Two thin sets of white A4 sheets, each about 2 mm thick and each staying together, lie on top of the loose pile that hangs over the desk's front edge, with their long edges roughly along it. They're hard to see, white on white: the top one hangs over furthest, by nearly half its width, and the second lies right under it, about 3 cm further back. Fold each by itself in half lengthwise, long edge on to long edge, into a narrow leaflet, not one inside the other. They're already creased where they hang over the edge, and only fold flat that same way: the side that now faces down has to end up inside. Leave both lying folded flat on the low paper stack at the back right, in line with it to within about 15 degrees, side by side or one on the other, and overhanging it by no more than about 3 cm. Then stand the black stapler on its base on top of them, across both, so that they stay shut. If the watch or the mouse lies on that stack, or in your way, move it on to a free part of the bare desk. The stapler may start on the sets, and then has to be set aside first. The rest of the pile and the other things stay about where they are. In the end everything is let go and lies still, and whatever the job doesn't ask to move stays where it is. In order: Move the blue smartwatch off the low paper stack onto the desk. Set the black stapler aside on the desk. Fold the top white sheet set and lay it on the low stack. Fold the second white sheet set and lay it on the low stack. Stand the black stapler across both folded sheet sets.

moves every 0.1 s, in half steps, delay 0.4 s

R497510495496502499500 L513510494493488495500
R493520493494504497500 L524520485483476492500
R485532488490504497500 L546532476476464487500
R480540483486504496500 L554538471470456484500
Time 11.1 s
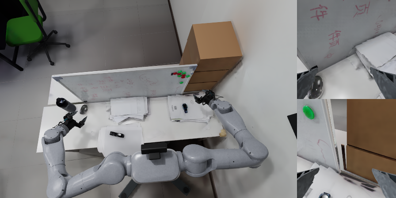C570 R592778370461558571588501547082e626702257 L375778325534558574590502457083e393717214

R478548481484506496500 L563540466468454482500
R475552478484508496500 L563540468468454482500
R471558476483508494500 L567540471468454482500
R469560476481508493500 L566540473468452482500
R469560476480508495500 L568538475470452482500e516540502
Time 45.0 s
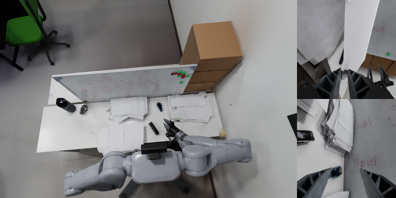C570 R526799318441540570496412547044e623721263 L477822265550531581499407537009e400737217

L486552498504500501491
L490546497
L492544499
L496524501
L498510502
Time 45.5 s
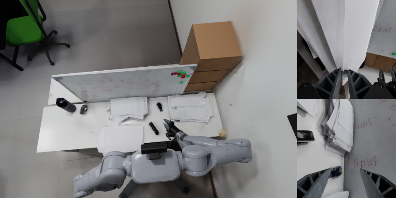C570 R526799318441540570496412547044e623721263 L474836263551529581500406534009e407746214

hold
hold
hold
L501502496509500495491
L501504494517500490491
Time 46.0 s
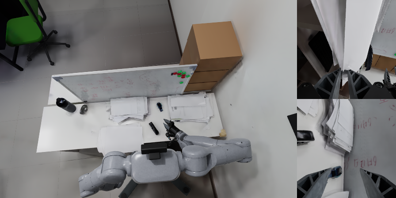C570 R526799318441540570496412547044e623721263 L472842263551529581500406533009e413752214

L503506494527498494491
L504504501533498498491
L504504503526498500491
L501502504518500500491
L502502502510500501491
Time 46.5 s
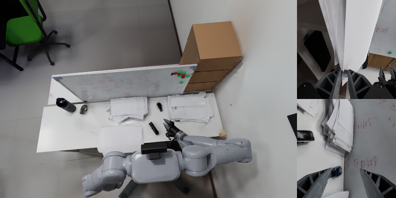C570 R526799318441540570496412547044e623721263 L472842262552516584496402521009e418756214

Le515506496
hold
hold
hold
hold
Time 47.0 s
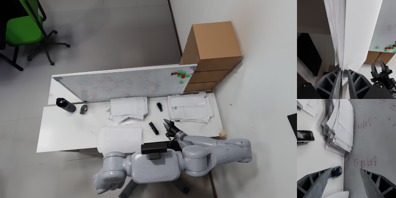C570 R526799318441540570496412547044e623721263 L472842262552504585496400507009e429764216

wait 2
L501476506
L498450514
L493414523496500499491
L492396527492500501491
L494380531484498500491e394382482
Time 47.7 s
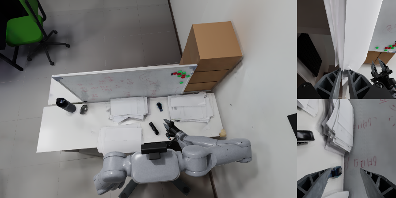C570 R526799318441540570496412547044e623721263 L472842262551504586496400507009e428762215

L493378533476498501491e401372499
L493382533476498501491
L498394530475498503491
L501420520482500502491
L502440514486502500491
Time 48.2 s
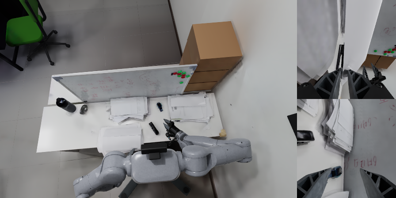C570 R526799318441540570496412547044e623721263 L471821269550514585498402518009e407743212

L499472508494500501491
L502488502
hold
hold
hold
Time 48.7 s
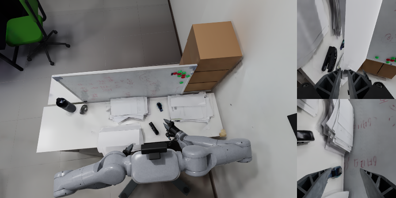C570 R526799318441540570496412547044e623721263 L470801275548530582500406534009e392721220

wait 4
L508492527
L519484557
L531472597502498498491
L543470617
L557470627503496496491
L566474626504496499491
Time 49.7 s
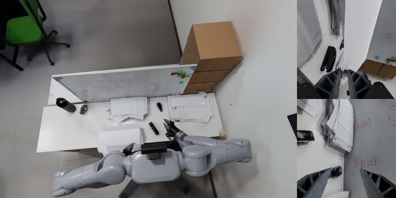C570 R526799318441540570496412547044e623721263 L472800280548531582500406535009e392723221

L572478625505496497491
L574482623505496497491e566612503
L573486617e573608516
L566486612
L549486585
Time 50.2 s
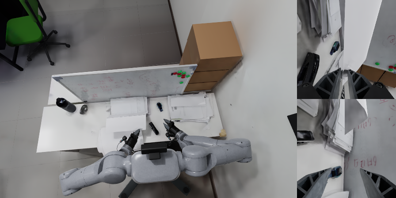C570 R526799318441540570496412547044e623721263 L486797308546532583499407536009e398736222

L538490560
L520496529
L507496509
hold
hold
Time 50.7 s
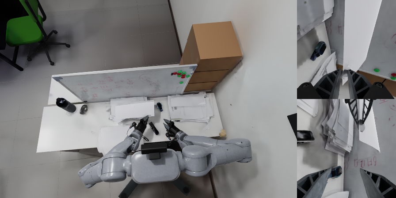C570 R526799318441540570496412547044e623721263 L500795330545530584498406535009e411755226

hold
R478492511506500499500
R455482520512502500500
R429470531518504504500
R417466533520504505500
R428480537514502504494
R443494537508500503494
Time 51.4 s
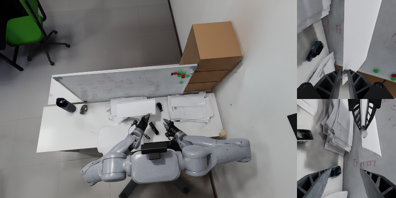C570 R524798319442539571495411545044e622723264 L501795331546530584498406534009e413757228

R460504539504500503492
R467508538502500502495
R476508531500500500487
R479506523500500500489
R488502515502500500469
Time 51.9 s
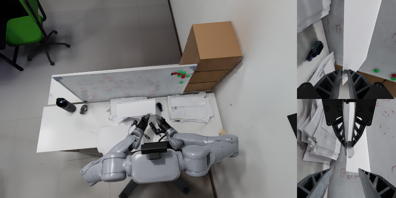C570 R509794328443529576498406534037e615737270 L501795331546530584498406534009e413757228

R495500507502500500474
R500502502500500500487
R500500502500500500491
R500500502500500500491
R500500502500500500491
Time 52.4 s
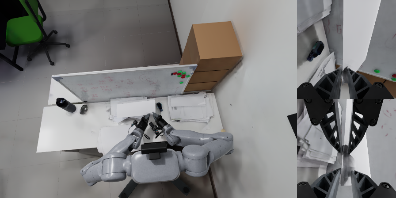C570 R505796333443529577498406534010e611741273 L501795331546530584498406535010e413757228

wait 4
L502500500500500500514
L502500498
L500500498500500500514
L494502501500498500505
L494502501
L494504501
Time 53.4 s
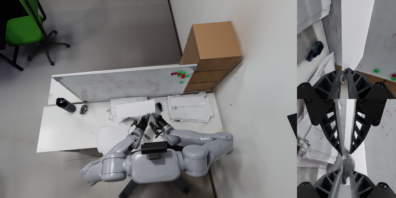C570 R505796333443529577498406534010e611741273 L501795331546530584498406534016e413757228

L496502499
hold
hold
hold
hold
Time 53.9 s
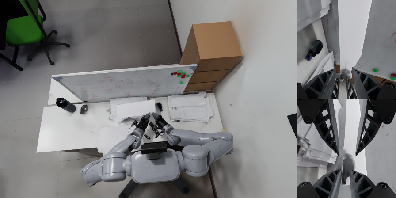C570 R505796333443529577498406534010e612740273 L501795331546529584498406534025e412757228

R529496498498500502491 L493496489
R557494496 L487492478
R599496497496502499491 L481488463500500500509
R622494494494504499491 L476484454500500500509
R638494494494504497491 L469484443500500502512
R641494491492502497491 L464482439500502502508
R643496487493504495491 L455488441498502500509
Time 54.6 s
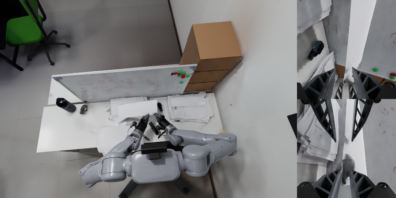C570 R513794332441529575500407536010e616732269 L499793327545529584497406534029e409753225

R644494483493506495491 L444494448498500500506
R643500473489506494491 L435502459498500502506
R642500467489504494491 L432508469
R641500461489506494491 L429510476e466428510
R639502458487506492491 L426514478e472432514
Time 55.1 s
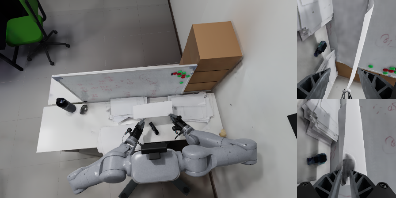C570 R544791329441532574503409541010e625709259 L488789314545529585497406534045e399738221

R635504454485506492491 L424516478500502502506
R635502454487506492491 L424516478500502502505
R631506445487506494491 L426518478497502504506
R627512439485506494491 L426518478
R619520427483506494491 L430514478
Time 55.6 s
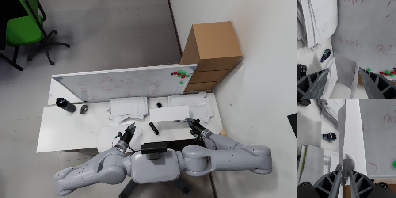C570 R572790321444540573503413550010e626692252 L472790309545529584497406534049e391722223

R615522423482504496491 L434514481
R604526421482504496491 L448514483
R595528426482506496491 L455512486
R564522442486504498491 L467508489
R546516458490502497491 L475506491
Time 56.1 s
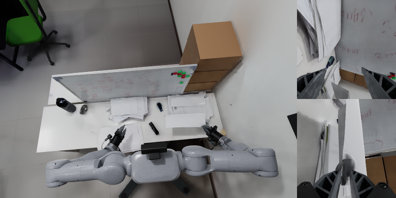C570 R601792306447549569503420560010e624684250 L454793305545529584497406534055e387708234

R523508479 L487504494
R511504491 L494504497
R502502498
hold
hold
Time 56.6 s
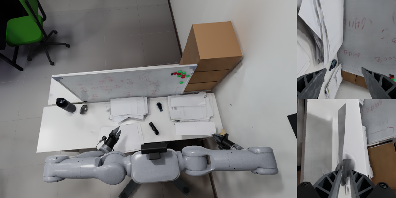C570 R618796293451558565504426568010e624685251 L445794302546530584498406534056e386704239

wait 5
R498504526492500499491
R497508554484500500491
R491504584484500500491
R489508593484498500491
R487514597488498500491
R489522595494498501491
R487536583
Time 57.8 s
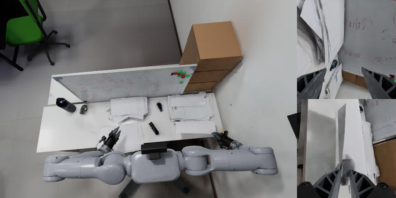C570 R619799300452565558503435576010e625686252 L445795302546530584498406535056e386704239

R488546577504500501491
R489556565510500501491
R489558555514500502491
R490562541516500502491
R489562533518500502491
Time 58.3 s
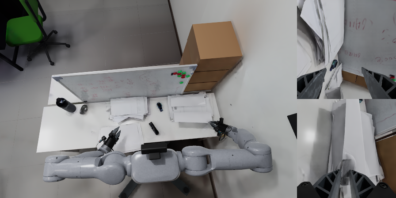C570 R617807321452569554503440580010e626695255 L445795302546530584498406535056e386704239

R491558519514500502491
R492554511510500501491
R497530508
R496512501
hold
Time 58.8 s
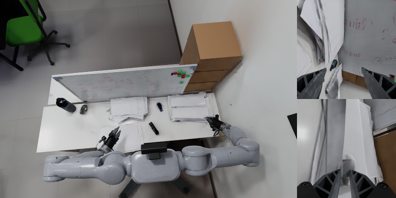C570 R616820330451562562503430572010e626711259 L445795302546530584498406535056e386704239

hold
hold
R500498500502500502514
R500496498500500502508
R503496494500500500516
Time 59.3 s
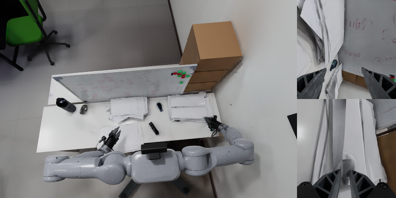C570 R616825331451560564503428570010e624718261 L445795302546530584498406535056e386704239

R505492493500500500509
R517480478500500500515
R527466465500500500510
R505466460494506501513
R477472465490510503508
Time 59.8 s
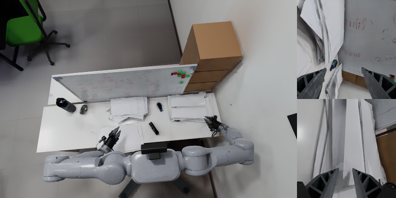C570 R616824331451559564504428569026e625716260 L445795302546530584498406535056e386704239

R431478472485516508510
R400484476481522509506
R374482477478524513509
R368480476478524515507
R364480479478526515510
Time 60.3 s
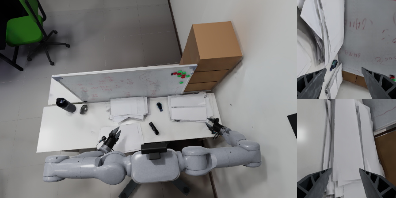C570 R613818323455562564511433573044e626707258 L445795302546530584498406535056e386704239

R363480481478526515507
R361480481478524515510
R361480483478524515507
R357480483480526515510
R355480484480526515506
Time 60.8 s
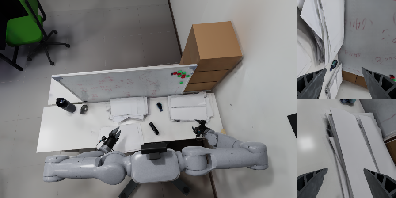C570 R582816317463571560536451580059e626700256 L445795302546530584498406535056e386704239

R353480482479524517509
R351478484479524517507
R351488484479526517510
R347494483479526519507
R357512483479524519500
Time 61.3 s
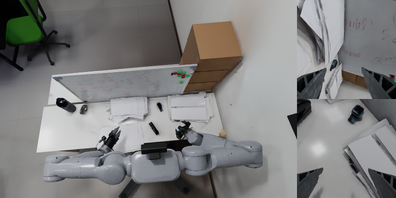C570 R551813312471580553560473575072e624712259 L445795302546530584498406535056e386704239

R369526484481522518500
R407530487486516512500
R433524491489512509500
R470514498495508505500
R486502502
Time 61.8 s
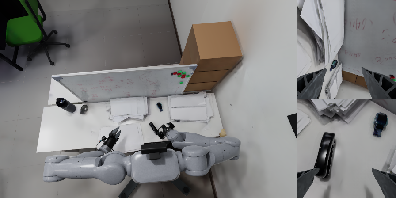C570 R522815308473585544577492563082e616737266 L445795302546530584498406535056e386704239

hold
hold
hold
hold
R495516507
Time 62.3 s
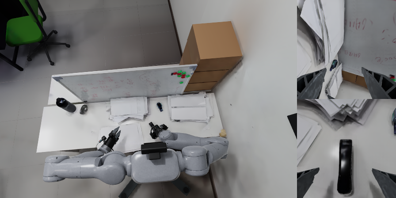C570 R511819306471586541582500558082e606750267 L445795302546530584498406535056e386704239

R488532513
R488540511500500500492
R491536509500500500492
R493536509500500500487
R491536509500500500491
R493534507500500500488
R493530507500500500493
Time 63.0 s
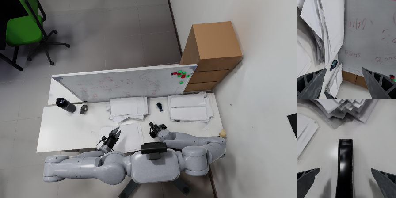C570 R509825308471586541582500557077e604752268 L445795302546530584498406535056e386704239

R495516505
R498504502
hold
hold
hold
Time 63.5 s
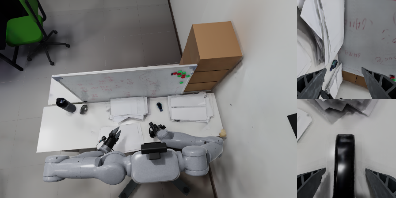C570 R508833310472587541582500557061e601755269 L445795302546530584498406535056e386704239

R500500502500498500460
R500500502500498500460
R502500502500500500466
R502502500500500500485
R502502500500500500487
R500502500500500500487
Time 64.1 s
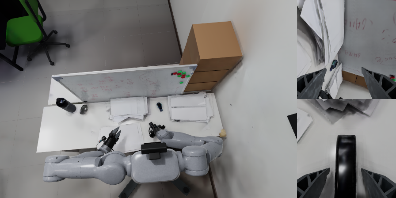C570 R508833310471587541582500557039e601755269 L445795302546530584498406535056e386704239

R500502498500500500487
R502470500
R502438500
R520420519502506500490
R542424534500510500490
R579452557500516500490
R605472573500522500490
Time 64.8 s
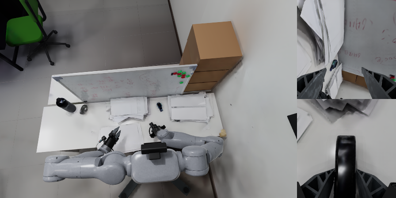C570 R509829309472587540582500557027e603752269 L445795302546530584498406535056e386704239

R624484579501526496490
R624482579501526496490
R624484579500524498490
R626484582501524496490
R628484582499526496490
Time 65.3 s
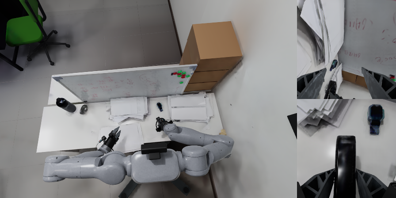C570 R525819319477588541589502546027e612742268 L445795302546530584498406535056e386704239

R624482581499526496490
R626482582501526496490
R622482579500524498490
R615486572500522498490
R606486569500522498490
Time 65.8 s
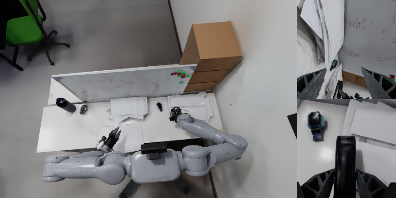C570 R558816339489590542597501524027e620727267 L445795302546530584498406535056e386704239

R568514548500516498490
R538538533500510498490
R505552511
R495550505
R492534501
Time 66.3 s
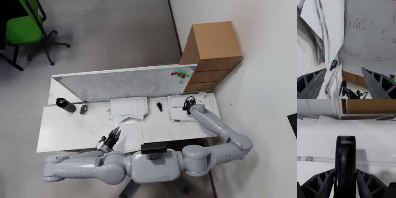C570 R583815354498591542600499506027e622722267 L445795302546530584498406535056e386704239

R490522499
R492506503502498502523
R494502503502498502523
R496500501502500500517
hold
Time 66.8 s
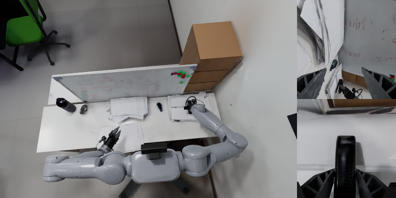C570 R586826356500591542600499503027e619728269 L445795302546530584498406535056e386704239

R494500499
R494500499
R494500499
R496500499
hold
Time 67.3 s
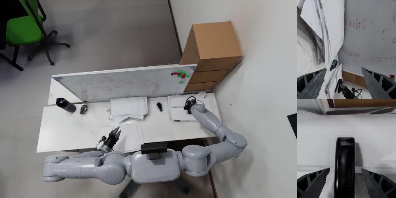C570 R586826357500590543600499503049e619728269 L445795302546530584498406535056e386704239

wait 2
R499476494
R500450488
R507418475
R511400465
R513404451
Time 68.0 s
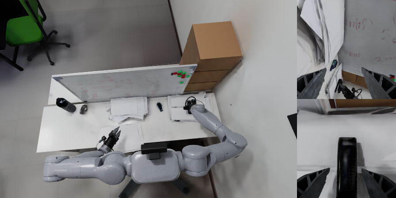C570 R585825356499591542600500504049e620725268 L445795302546530584498406535056e386704239

R514416443
R515442450
R515460464
R511480481
R507492493
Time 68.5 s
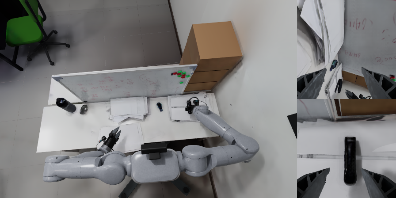C570 R584806347498590543600501504049e625712263 L445795302546530584498406535056e386704239

hold
hold
hold
hold
hold
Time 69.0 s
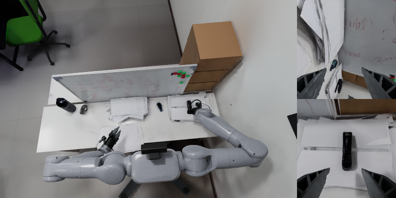C570 R586799341499590543600499504049e626701258 L445795302546530584498406535056e386704239

hold
hold
hold
hold
hold
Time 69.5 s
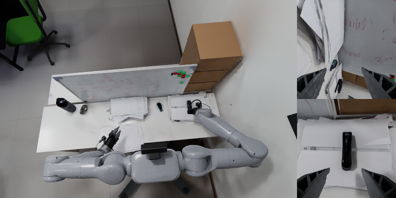C570 R586799341499590543600499504049e626701258 L445795302546530584498406535056e386704239

hold
hold
hold
hold
hold
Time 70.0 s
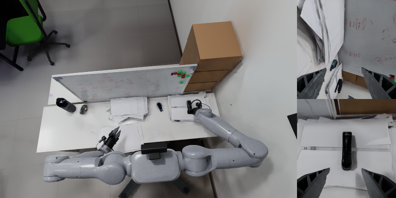C570 R586799341499590543600499504049e626701258 L445795302546530584498406535056e386704239

done
